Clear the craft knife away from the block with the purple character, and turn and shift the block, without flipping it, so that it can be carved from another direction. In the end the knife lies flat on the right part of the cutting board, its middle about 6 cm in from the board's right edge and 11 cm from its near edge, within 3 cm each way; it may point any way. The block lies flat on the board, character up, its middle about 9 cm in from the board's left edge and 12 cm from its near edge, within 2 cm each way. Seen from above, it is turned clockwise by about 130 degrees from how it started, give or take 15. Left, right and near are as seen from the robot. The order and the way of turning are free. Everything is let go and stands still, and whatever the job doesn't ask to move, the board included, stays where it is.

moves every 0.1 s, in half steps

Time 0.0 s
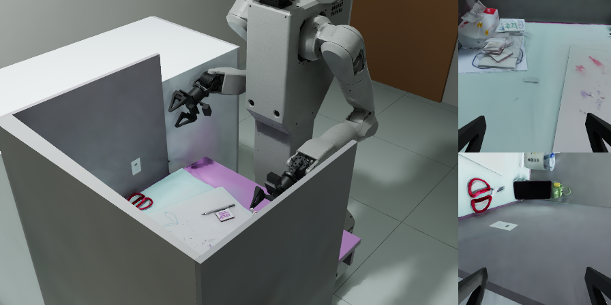C534 R448763686438538431477408470089e570773779 L527796586438538431425499566090e628782709

L492502510499508493500
R500496497 L483506520498516486500
R500498497 L476508530497524479500
R499498499 L469506534496528474500
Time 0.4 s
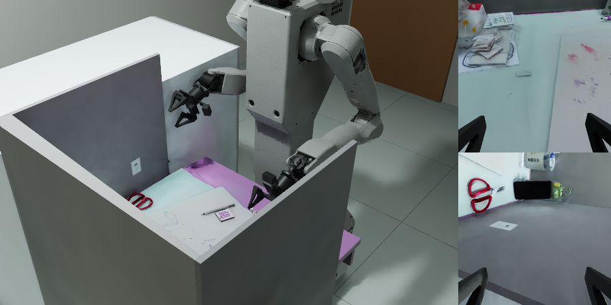C534 R448763686438538431477408470089e570773779 L525798590436544437432507573090e633782704

L467504535494532473500
R500498497 L467504532494532473500
L470506530493532471500
L469506531494532473500
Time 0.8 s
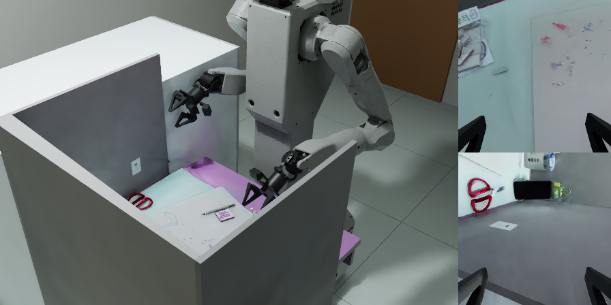C534 R448763686438538431477408470089e570773779 L518800597433555450452520586090e641782689

L470504533494532473500
L472504528491530473500
L470506530491530473500
L472506526494530473500
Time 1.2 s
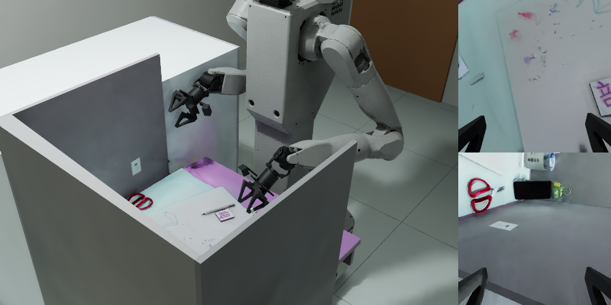C534 R448763686438538431477408470089e570773779 L512802605436567462476529593090e645781671

L473506524494532473500
L474504519491532473500
L475506517491530473500e452520476
L474508519493526474500e431534519
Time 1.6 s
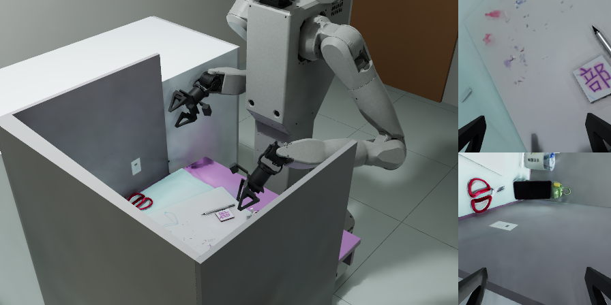C534 R448763686438538431477408470089e570773779 L509803608443577471503537593090e641780656

L467512535498528474500
L468514540500532473500
L469508525496532474500
L477502502490528474500e455498430
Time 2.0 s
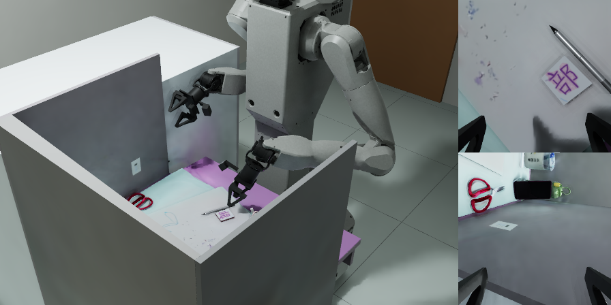C534 R448763686438538431477408470089e570773779 L504806616454587483529533590090e631783650

L480506505491528473500e452496433
L478510515496530474500
L478510517496530474500
L484506501491530473500e449494449
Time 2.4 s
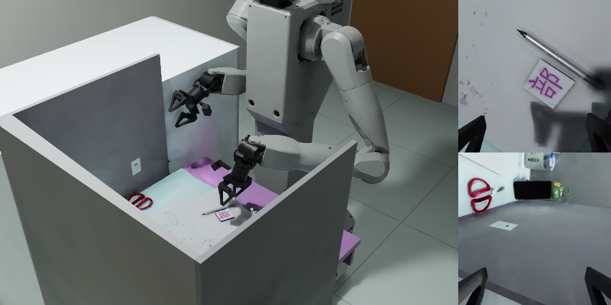C534 R448763686438538431477408470089e570773779 L501809621469594489553527580090e623782637

L485506495490530474500e444500465
L480508508494528476500
L483514526498530474500
L484506506494528476500
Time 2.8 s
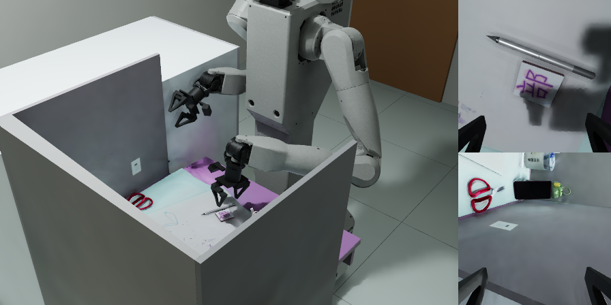C534 R448763686438538431477408470089e570773779 L499813623485598491573517566090e614780629

L486500491494518487500
L489502497495518486500e464494481
L495510507497524479500
L495512513499518482500
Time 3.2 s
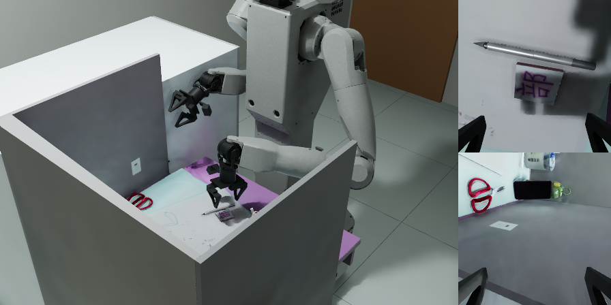C534 R448763686438538431477408470089e570773779 L498815624496599490583509555090e607777623

L492502497497520481500
L494502484494524478500
L501506486494520481500e461434406
L501504486495514486500e470454438
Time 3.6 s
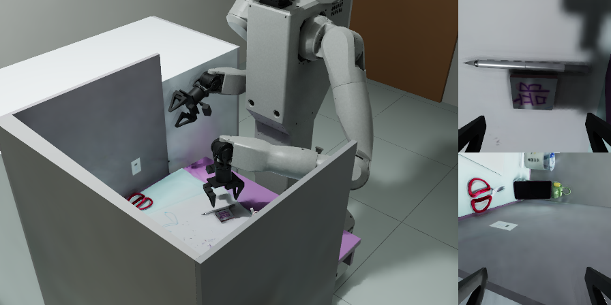C534 R448763686438538431477408470089e570773779 L497815625504599489589501545090e601770611

L498496483495506494500e483472464
L498496489
L502500496
L506504503
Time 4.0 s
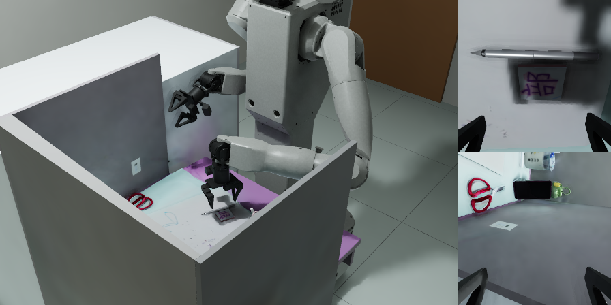C534 R448763686438538431477408470089e570773779 L496814622504599487590502544090e599767607

L504504504
L504504504
L504504504
L503502503
hold
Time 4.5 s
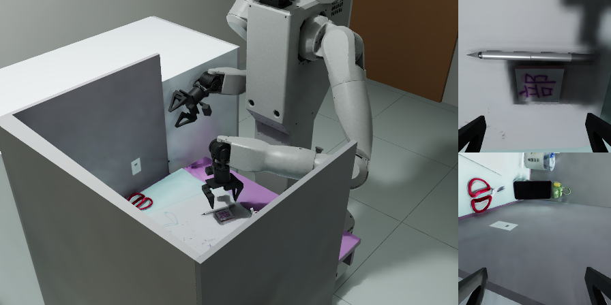C534 R448763686438538431477408470089e570773779 L497814622505599487590501544090e599767607

hold
hold
L503520500500504500487
L508542500500508500487
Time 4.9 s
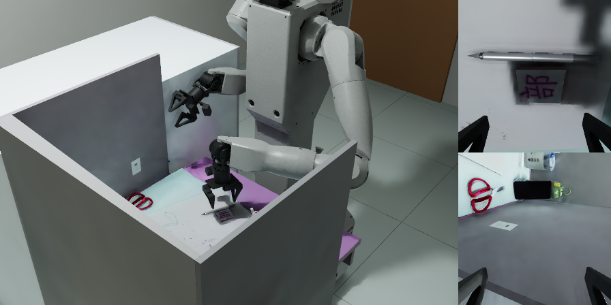C534 R448763686438538431477408470089e570773779 L496816622503599486590503543080e600767607

L511556503500506497492
L513560505e506502503
L503542503e499496496
L500524500
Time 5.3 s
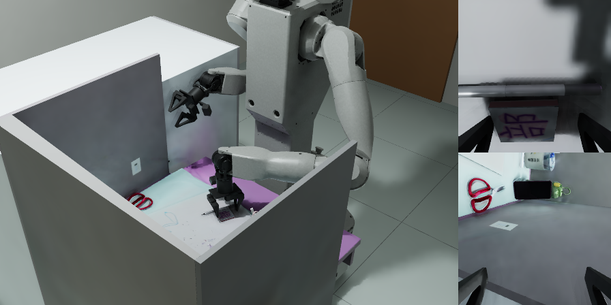C534 R448763686438538431477408470089e570773779 L499828625506599487591499541076e601769609

L492506488
L493504493
L496504498501500501490
L497504500501500501490e496490487
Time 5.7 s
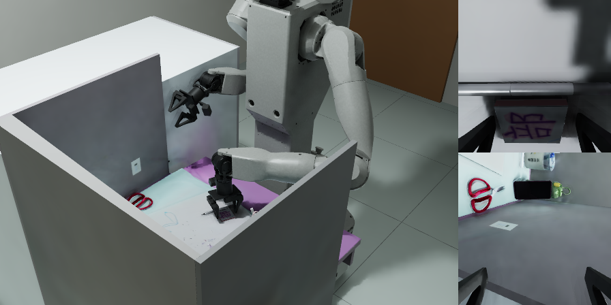C534 R448763686438538431477408470089e570773779 L499828624506599487591500541069e601769609

L494502497501500501470e496490487
L496502496499500501477
L496500496499500501487
L497500497500500500489
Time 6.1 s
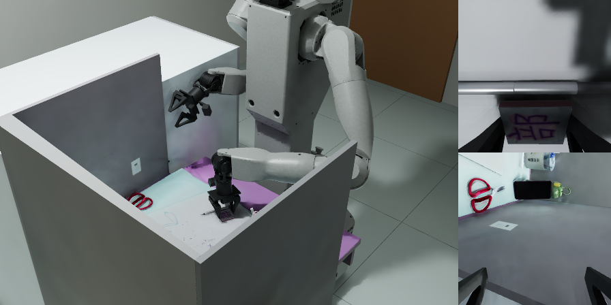C534 R448763686438538431477408470089e570773779 L498828623505599487591501541053e601767607

L496500498500500500489
L497500500500500500489
L497490497
L499480496
L499458499
L497440500
L494454497
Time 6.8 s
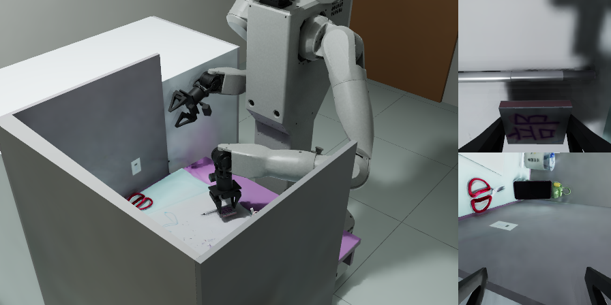C534 R448763686438538431477408470089e570773779 L499822624506599488591499541053e601766605

L493478493e497484481
L497496497e498488489
hold
L499496499
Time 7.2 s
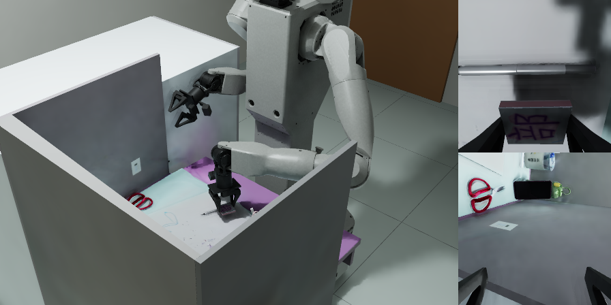C534 R448763686438538431477408470089e570773779 L498821624505599487591500541053e600764604

L499494499
L499496499
hold
hold
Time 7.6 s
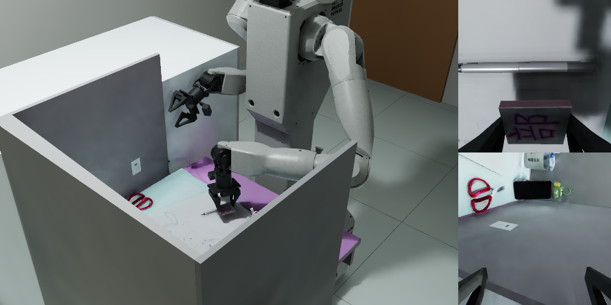C534 R448763686438538431477408470089e570773779 L498820623505599487591500541053e600764603

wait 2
L500500500502530496490
L500500500503560492490
L499498499505588490490
L497496494503602489490e481444447
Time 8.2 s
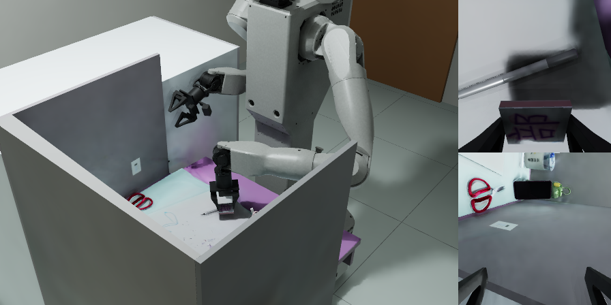C534 R448763686438538431477408470089e570773779 L498821624506599488600494500053e599760600

L499496493505614487490e477434439
L496492490505624485490e472430439
L494488487506628486490e473432446
L493490490506630486490e473436452
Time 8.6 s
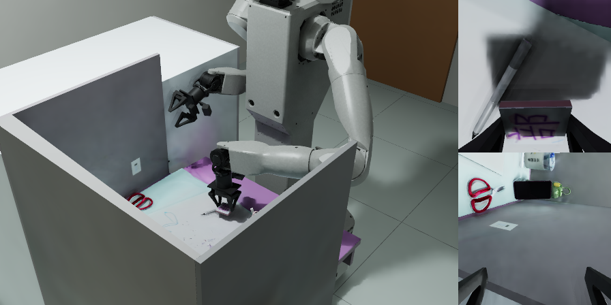C534 R448763686438538431477408470089e570773779 L498821624505599488578488439053e596751592

L500492476506606492490e494442457
L506492462506582497490e515446462
L510490445503558503490e530452467
L513492437500538506490
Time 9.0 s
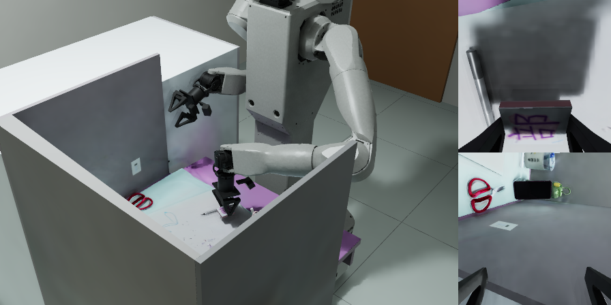C534 R448763686438538431477408470089e570773779 L499820618499600491538491408053e598742585

L512498448503532506490
L513502461504534504490
L513506464504534504490e520456477
L510508464503534506490e503432465
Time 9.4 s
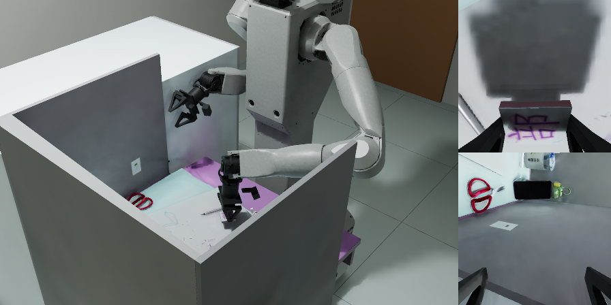C534 R448763686438538431477408470089e570773779 L501821613493600496516497401053e603736582

L505504461503536506490
L498498453501538507490e493428466
L494500457500538508490
L495506464500536508490
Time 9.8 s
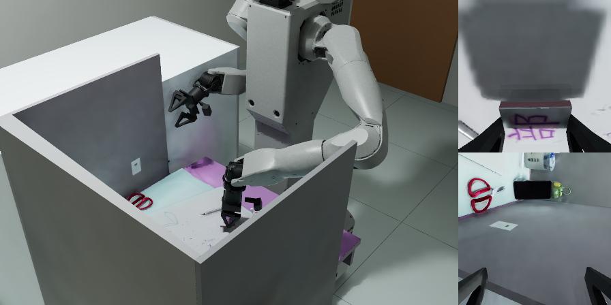C534 R448763686438538431477408470089e570773779 L500822607487599500490499401053e602725577

L500508479500520503490
L505512493501514501490e510508505
L501514499503516503490e512518508
L506520500501510501490
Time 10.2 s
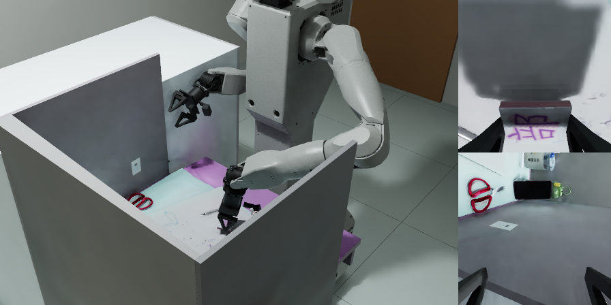C534 R448763686438538431477408470089e570773779 L499823605484599503478499402053e603724577

L514528506
L508520503
L503516503e508526512
L503516503e508528512
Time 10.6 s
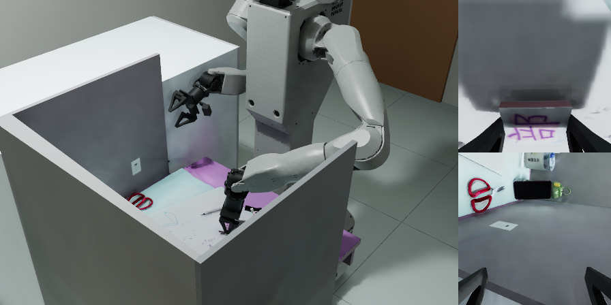C534 R448763686438538431477408470089e570773779 L499825604484599502478499403053e604726578

L508518509501500499522
L515518511502502496522
L505508506500502497516
L501504501
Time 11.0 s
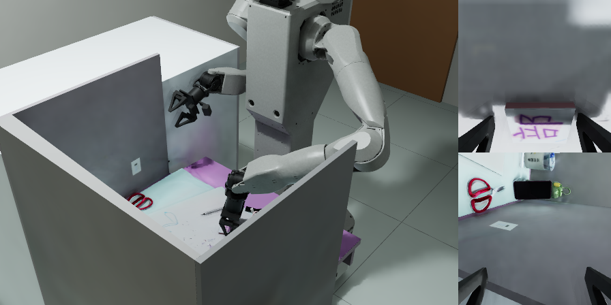C534 R448763686438538431477408470089e570773779 L501827605485599503477500403073e605728578

L501504501
L503504503
L503502500
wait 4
L500486500
L500472500
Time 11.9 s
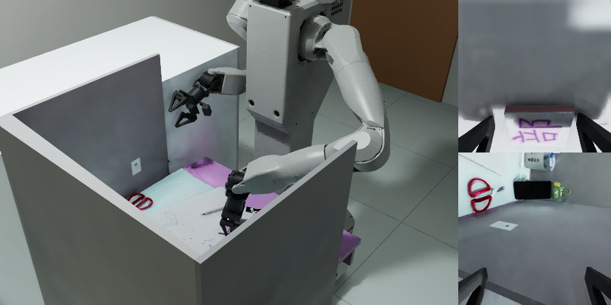C534 R448763686438538431477408470089e570773779 L502828605487599503477500403073e604728578

L498468504500484497500
L488466505500470497500
L486472518502464493489
L489480532502466493489
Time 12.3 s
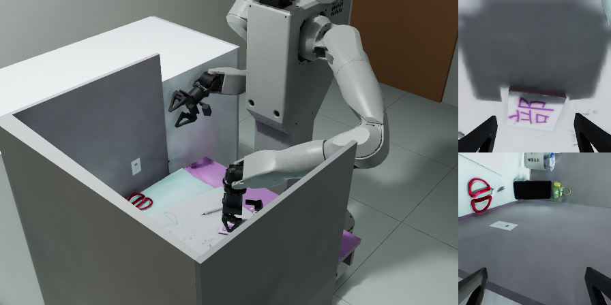C534 R448763686438538431477408470089e570773779 L501822605490600499499499400065e602725577

L482484557503466492480
L481490571505466493487
L481496580505468493480e466548520
L481498577505474493488e468548521
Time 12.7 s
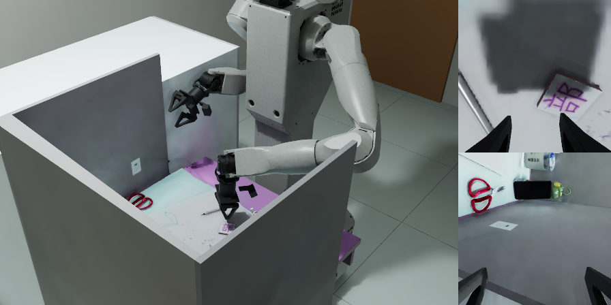C534 R448763686438538431477408470089e570773779 L497819615495600498523499403039e597730579

L484500569504480496493
L489504556504486496500
L489500542503488497500
L490498533501490499500e489530518
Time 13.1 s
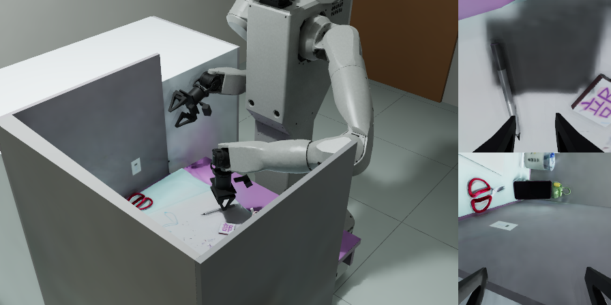C534 R448763686438538431477408470089e570773779 L495818624498600499533500406035e592735582

L491500529501492499500e495532518
L497504530503494497500
L503508530503496497500
L496502522501496499500
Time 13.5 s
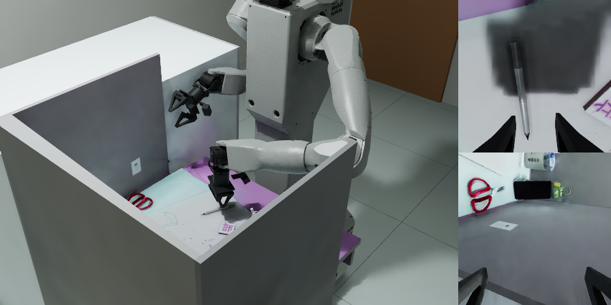C534 R448763686438538431477408470089e570773779 L494818628499600499537500407035e590739584

L496500520501494499500
L495500521501494499500e496524514
L498500515e501522513
L502504514
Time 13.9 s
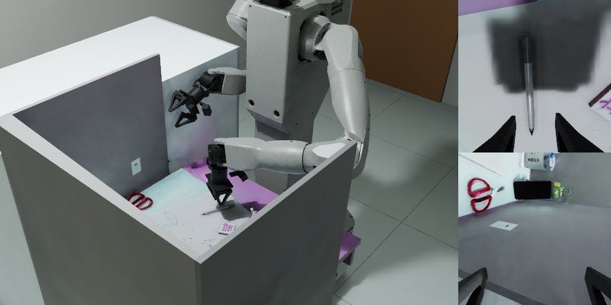C534 R448763686438538431477408470089e570773779 L492818629499600499540499408035e590742586

L507506510
L503502506
L503502506
L501500504
hold
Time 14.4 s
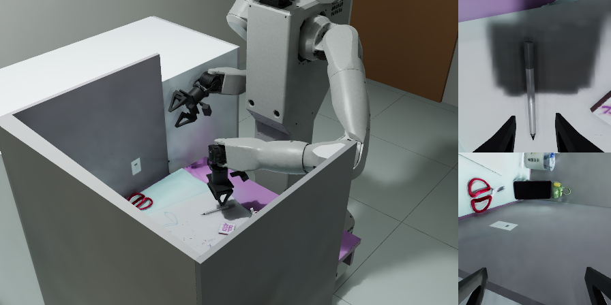C534 R448763686438538431477408470089e570773779 L493818630499600499540500408035e590742586

hold
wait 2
L496514504
L493528507
L494538508
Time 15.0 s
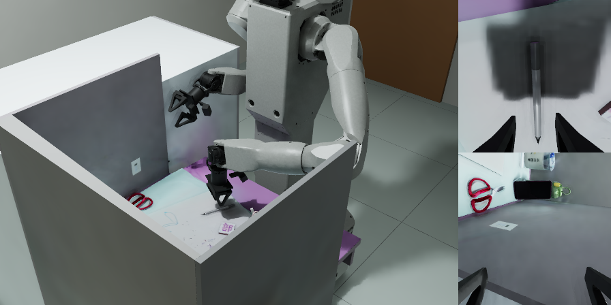C534 R448763686438538431477408470089e570773779 L492821631499600500539501408035e589744587

L500542503499498499500
L501534499
L500526497e505520514
L499516499e505516512
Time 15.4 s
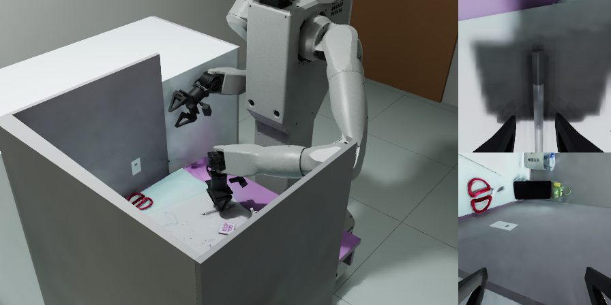C534 R448763686438538431477408470089e570773779 L492827632499600500541500409035e589747589

L501514501
L501510499500500500490
L499508496500500500490
L499506496500500500468
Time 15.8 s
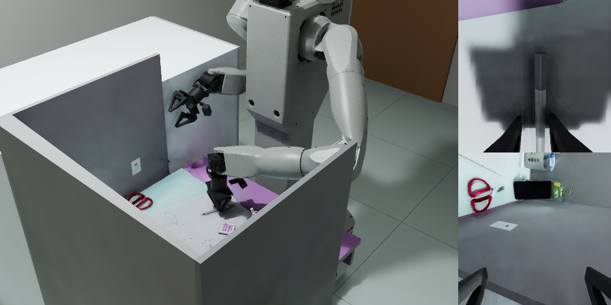C534 R448763686438538431477408470089e570773779 L492828632499600500541501409019e589748590

L499504496499500501475
L499502499499500501488
L500502497499500499492
L500502497499500499492
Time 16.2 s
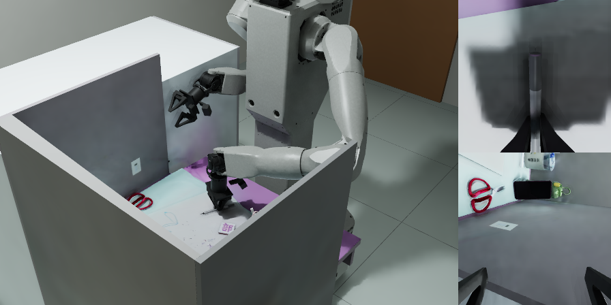C534 R448763686438538431477408470089e570773779 L492828632499600500541500409008e589748590

L499502499500500500492
L500490497
L500480497
L500466497
